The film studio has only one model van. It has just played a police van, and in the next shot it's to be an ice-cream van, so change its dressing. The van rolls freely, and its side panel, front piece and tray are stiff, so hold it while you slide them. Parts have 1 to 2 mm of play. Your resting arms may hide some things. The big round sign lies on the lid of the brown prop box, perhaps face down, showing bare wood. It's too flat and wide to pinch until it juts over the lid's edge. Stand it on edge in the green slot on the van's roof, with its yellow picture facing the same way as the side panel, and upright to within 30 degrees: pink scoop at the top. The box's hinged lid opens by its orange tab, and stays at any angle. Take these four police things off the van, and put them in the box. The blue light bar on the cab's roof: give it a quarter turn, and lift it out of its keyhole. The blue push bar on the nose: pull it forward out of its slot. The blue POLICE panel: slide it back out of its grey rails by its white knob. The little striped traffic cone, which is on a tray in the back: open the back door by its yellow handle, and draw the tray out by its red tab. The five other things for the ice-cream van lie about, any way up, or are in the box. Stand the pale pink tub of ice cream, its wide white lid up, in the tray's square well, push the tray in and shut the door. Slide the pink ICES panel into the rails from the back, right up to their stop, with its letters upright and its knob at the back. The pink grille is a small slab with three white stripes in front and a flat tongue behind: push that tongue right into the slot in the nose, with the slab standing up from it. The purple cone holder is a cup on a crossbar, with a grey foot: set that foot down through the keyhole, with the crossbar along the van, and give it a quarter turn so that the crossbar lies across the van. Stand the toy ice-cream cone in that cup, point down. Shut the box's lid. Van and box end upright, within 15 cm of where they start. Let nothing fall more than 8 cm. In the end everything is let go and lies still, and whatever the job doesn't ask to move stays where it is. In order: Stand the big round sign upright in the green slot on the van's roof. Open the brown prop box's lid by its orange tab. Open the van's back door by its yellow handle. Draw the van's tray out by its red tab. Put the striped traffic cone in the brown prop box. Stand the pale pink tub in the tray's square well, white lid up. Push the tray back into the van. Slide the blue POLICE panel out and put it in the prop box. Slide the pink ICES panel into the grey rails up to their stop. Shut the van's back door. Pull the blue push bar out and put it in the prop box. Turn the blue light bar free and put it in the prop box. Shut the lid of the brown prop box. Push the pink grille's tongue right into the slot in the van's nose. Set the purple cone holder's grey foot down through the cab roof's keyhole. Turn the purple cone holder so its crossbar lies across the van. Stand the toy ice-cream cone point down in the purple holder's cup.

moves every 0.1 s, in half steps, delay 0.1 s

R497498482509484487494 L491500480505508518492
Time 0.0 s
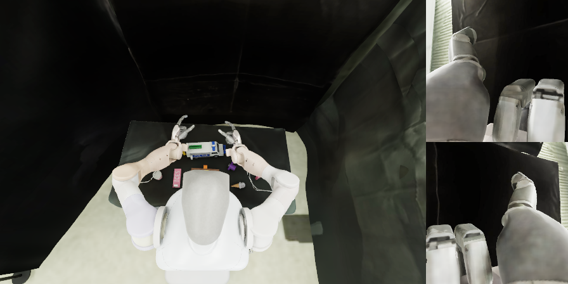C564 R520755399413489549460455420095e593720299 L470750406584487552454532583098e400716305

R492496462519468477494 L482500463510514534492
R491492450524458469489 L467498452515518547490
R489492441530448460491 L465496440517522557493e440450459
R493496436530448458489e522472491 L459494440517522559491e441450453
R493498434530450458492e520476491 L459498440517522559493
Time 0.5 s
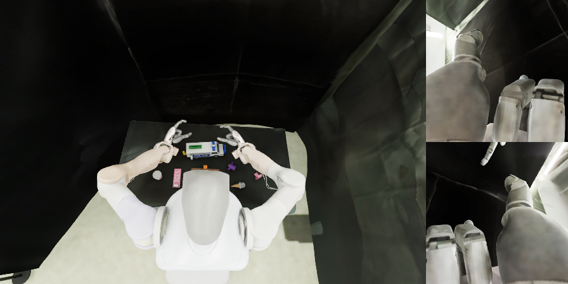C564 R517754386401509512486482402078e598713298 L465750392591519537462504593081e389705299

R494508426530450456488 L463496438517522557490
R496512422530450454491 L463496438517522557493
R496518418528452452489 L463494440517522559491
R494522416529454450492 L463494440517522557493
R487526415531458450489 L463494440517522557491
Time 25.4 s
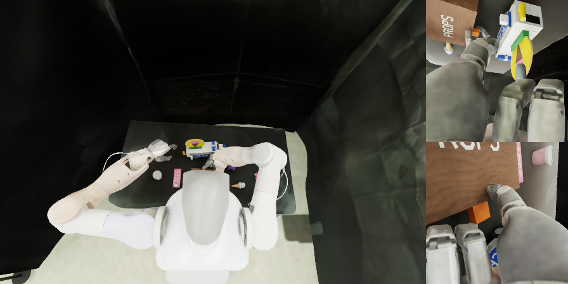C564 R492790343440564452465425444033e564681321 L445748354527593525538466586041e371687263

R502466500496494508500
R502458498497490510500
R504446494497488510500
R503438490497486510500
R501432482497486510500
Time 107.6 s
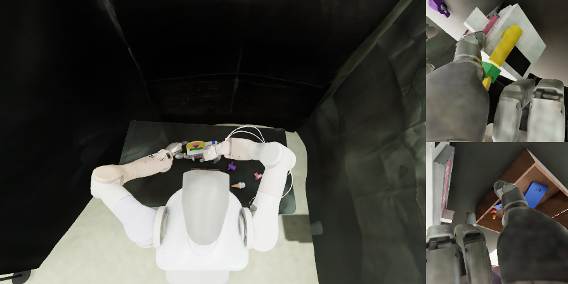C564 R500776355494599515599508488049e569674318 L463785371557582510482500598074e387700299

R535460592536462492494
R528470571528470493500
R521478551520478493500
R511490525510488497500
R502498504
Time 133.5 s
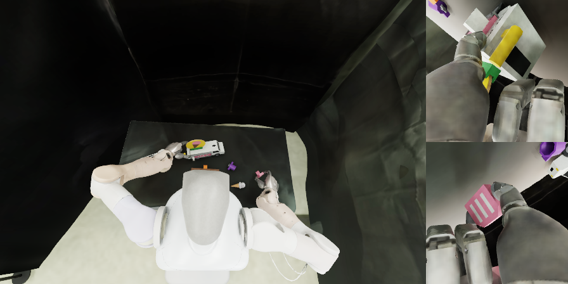C564 R584792331472580553412501452043e612714231 L462785371557582511482500598073e387700299

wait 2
Re507492512
Re507490512
Re507490512
R495494510499482512490
R491490519497466526490
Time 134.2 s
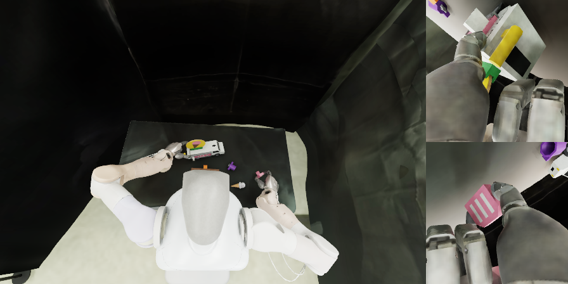C564 R584792331469579552414499450043e612714231 L462785371557582511482500598073e387700299

R487486523496452536490
R484482529496444544490e525462563
R476482539498440542490e530462609
R470482546498436538490
R449482563507450516490
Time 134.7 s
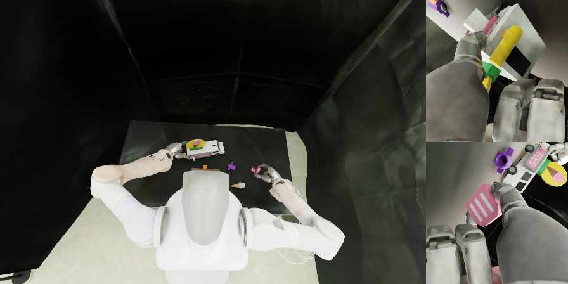C564 R579789339424561521454471416043e616709244 L462785371557582511482500598073e387700299

R450490545508472506490e418678462
R477498521502492504490e447594481
R494498504
hold
hold
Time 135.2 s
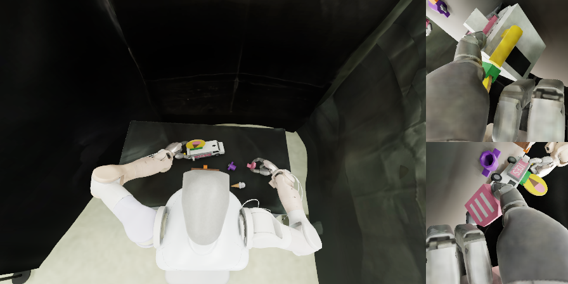C564 R573787346418557509470472409043e607731242 L462785371557582511482500598073e387700299

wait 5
R479500511510502491490
R479502511510502491490
R494502500
Re488514495
Re488516495
hold
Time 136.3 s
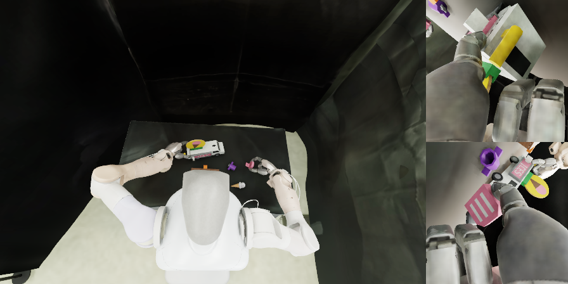C564 R570787347420559512469477408043e605733241 L462785371557582511482500598073e387700299

Re517478509
hold
hold
hold
hold
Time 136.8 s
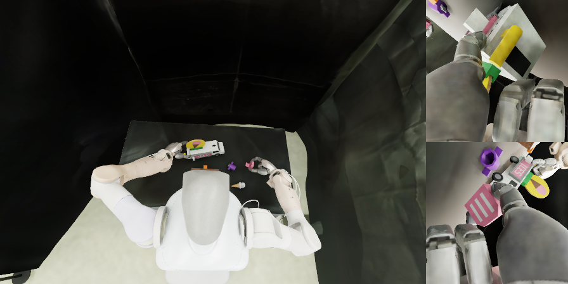C564 R570787347421559512468477408043e606732241 L462785371557582511482500598073e387700299

hold
hold
hold
hold
hold
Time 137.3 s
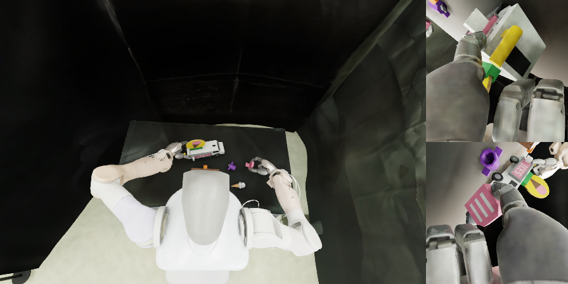C564 R570787347421559512468477408043e607731242 L462785371557582511482500598073e387700299

R480500509508502492490
R482502509508502492490
R496502502e486518495
Re488516495
hold
hold
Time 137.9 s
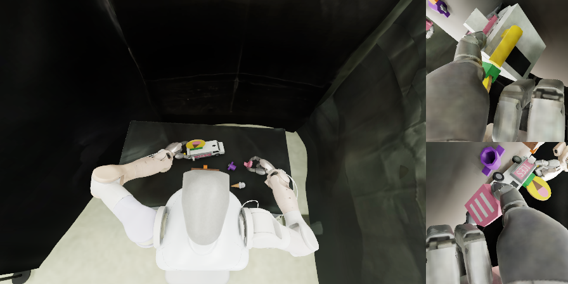C564 R568787348423562515467481407043e605733240 L462785371557582511482500598073e387700299

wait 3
R500460500
R500420500
R502452498e528456501
R502494498e518472507
hold
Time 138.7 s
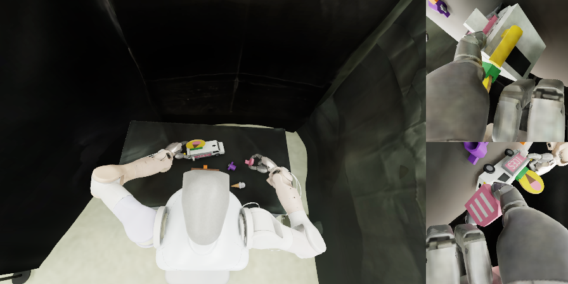C564 R568777348423562515467481408043e608728239 L463785371557582511482500598073e387700299

hold
R508500500498500498490e504494500
R532504496498502492490e510480499
R566510493497504486490e518462499
R592508491495504480490e524446505
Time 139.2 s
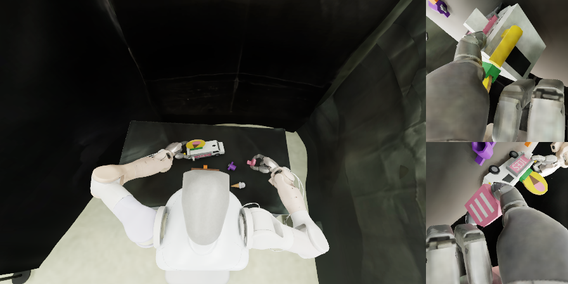C564 R573778348426565515465482408043e611723240 L463785371557582511482500598073e387700299

R606500496495502474490e529432512
R610490504496500470490e529422524
R605478516496496470490e526416539
R586468533498490470490e521418557
R557462553502484470490e512422575
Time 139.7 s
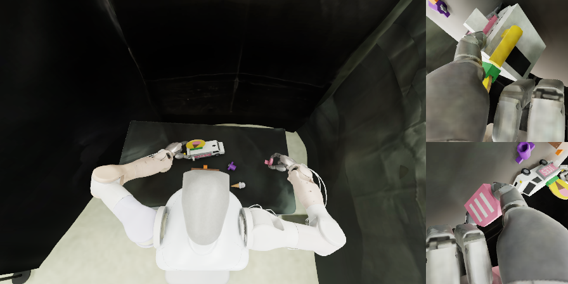C564 R602775350445583513461488408043e617704248 L463785371557582511482500598073e387700299

R520464571503478476490e501434592
R476474585503474482490e490452605
R433488592505470490490e478474611
R397502590506466498490e468496612
R368520579504466506490e458516608
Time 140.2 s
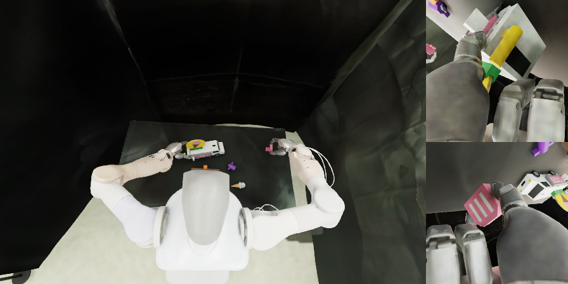C564 R597768372458591506482499402043e615692273 L463785371557582511482500598073e387700299

R351532564503470512490e451532599
R344538546501472516490e448544583
R347540530501476518490e448550569
R363538515499482520490e453550553
R386532506497486518490e458546538
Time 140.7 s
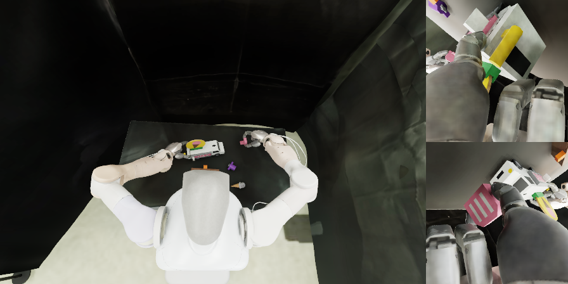C564 R558776386446584496508501400043e603700296 L463785371557582511482500598073e387700299

R418524500499490514490e469534526
R452514499500494508490e483520513
R484506499e494508504
hold
hold
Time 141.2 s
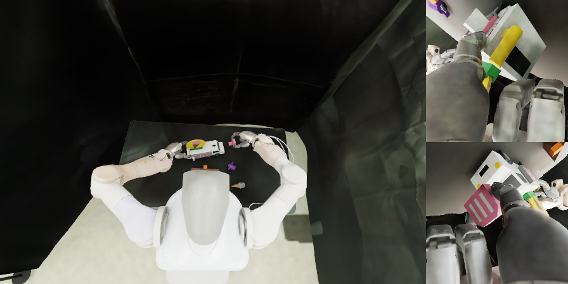C564 R542780386439579492515501401043e596708302 L463785371557582511482500598073e387700299

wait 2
R490530499
R480560497
R474568493498498502490
R476568495
R484540497
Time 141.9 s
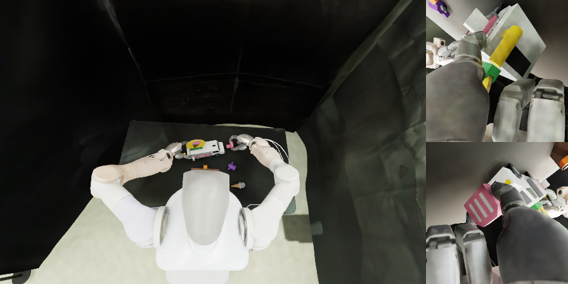C564 R539792386439579492515501401043e592713304 L463785371557582511482500598073e387700299

R494508498
hold
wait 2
R488498499
R478498497
R478500497
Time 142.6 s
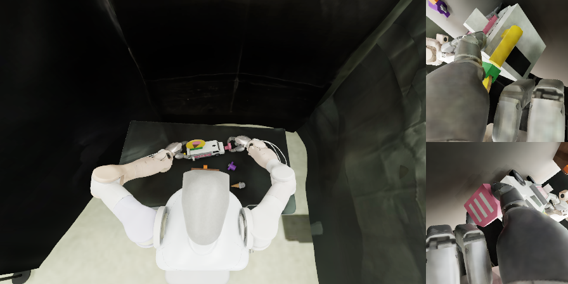C564 R536795385439579491515501401043e589716305 L463785371557582511482500598073e387700299

R482500497
R484500497
R484500497
R490502499
hold
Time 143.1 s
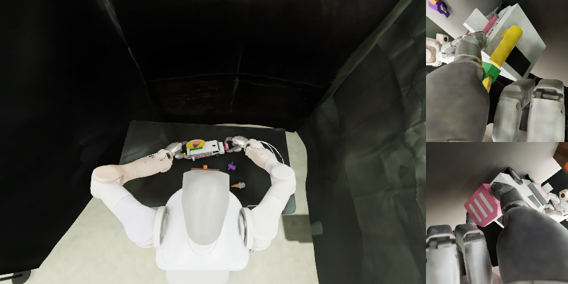C564 R531795385438578492515501401043e589716305 L463785371557582511482500598073e387700299

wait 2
R496502498
R492502496
R488502497
R488502497
R486502497
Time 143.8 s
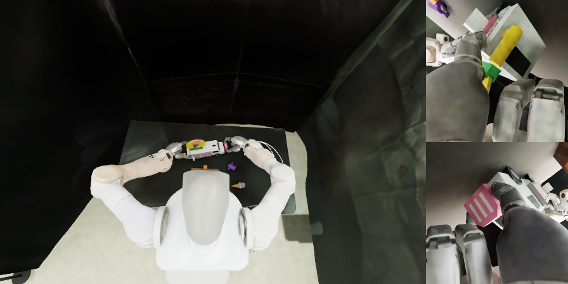C564 R530795384438578492515501401043e588716306 L462785371557582511482500598073e387700299

R484502497
R488502497
R490502497
R492502496
R494502496
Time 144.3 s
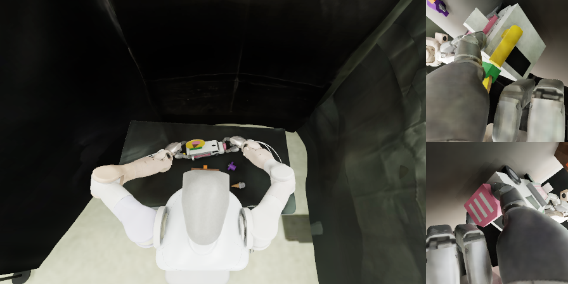C564 R528795384439579492514501401043e588716306 L462785372557582511481500598073e387700298

R494502496
R494502496 L504500498
R496502496 L504500498
R496502496 L504500498
R494502496 L504500498
R494502496 L504500498
R496502496 L504500496
R496502496 L504500496
R496502496 L504500498
R496502496 L504500498
R496502496 L504500496
R496502496 L504500496
R496502496 L504500498
R496502498 L506500498
R496502498 L506500496
R496502496 L504500496
R496502496 L504500498
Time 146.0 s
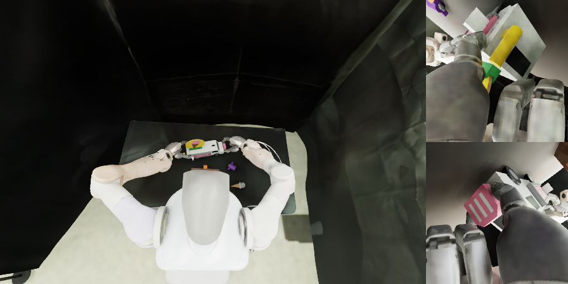C564 R527795384439579492514501401043e588716306 L462785372556582511481500598073e387700298

R496502496 L506500498
R496502496 L506500496
R488502497 L504500496
R480500497 L504500498
R484500497 L506500498
R488502497 L508500496
R490502497 L510500493
R490502497 L510500493
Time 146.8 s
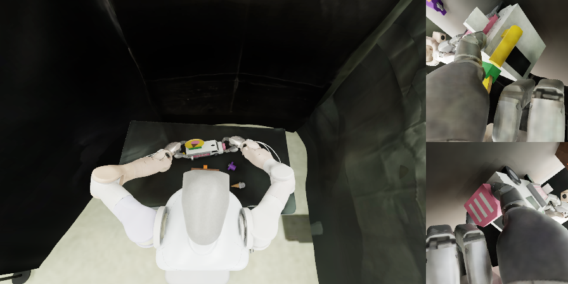C564 R526795384439579492514501401043e588716306 L461785372556582512480499598073e387700298

R490502495 L510500493
R490502495 L510500493
R490500497 L510500493
R492500496 L510500493
R492502496 L510500493
R492502496 L510500493
R492500496 L510500493
R492500494 L510500493
R492502494 L512500493
R492502496 L512500493
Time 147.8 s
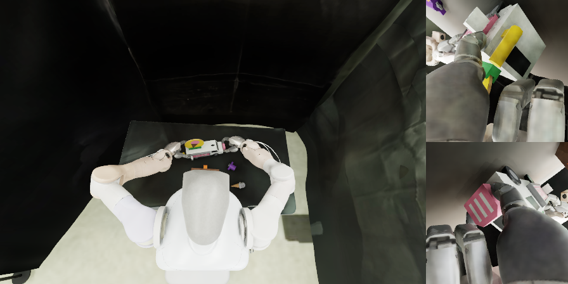C564 R526795384439579493514501401043e588716306 L461785372556582512480499598073e387700298

R492500496 L510500493
R492500496 L510500493
R492502496 L510500493
R492502496500498502530 L510500493
R492500496500498502530 L512500493
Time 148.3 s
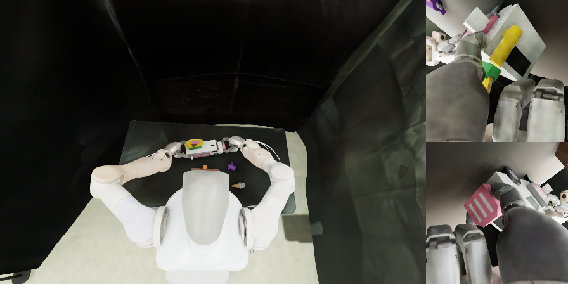C564 R526795385439579493514502401046e588716306 L461785372556582512480499598073e387700298

R490500493498498502518 L512500493
R485498491 L508500494
R485498491 L508500494
R485498491 L510500495
R486498493 L510500495
R486498493 L508500496
R485498491 L508500496
R485498491 L510500493
R486498493 L510500493
R486498493 L508500496
R483498491 L508500496
R485498491 L510500495
R486498493 L510500495
R486498493 L508500494
R485498491 L508500494
R485498491 L510500495
R486498493 L510500495
R486498493 L508500496
R506492496 L508500496
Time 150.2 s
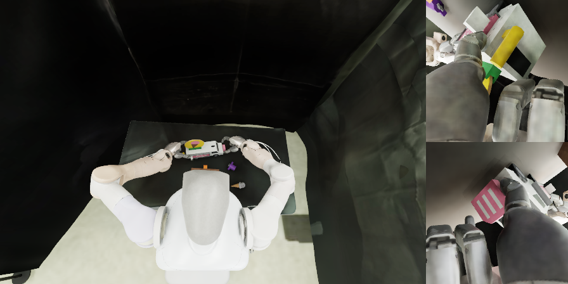C564 R527796385440579493513502401067e588716306 L461785372556582512481499598073e387700298

R528486499 L510500493
R542484506 L506500496
R551486509
R526492505500500500460
R506498502500500500460
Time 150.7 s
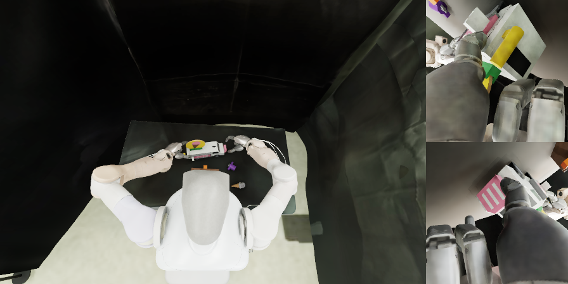C564 R535793385439578492515501401055e590715305 L462785371557582511482500598073e387700298

R498498500500500500467
R498498500500500500482
hold
hold
hold
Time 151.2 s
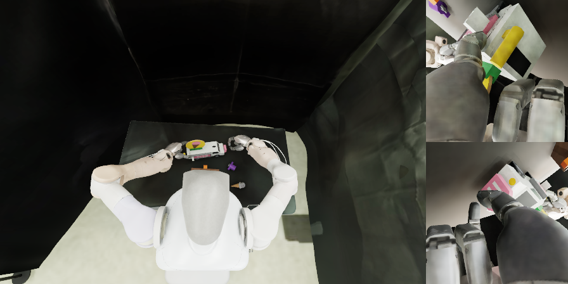C564 R535792385439578492515501401006e590715305 L462785371557582511482500598073e387700298

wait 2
R492508500487512513500
R482516503473524525500
R476520501472526530500
R476520503472524530500
R488512501483512515500
R496504498
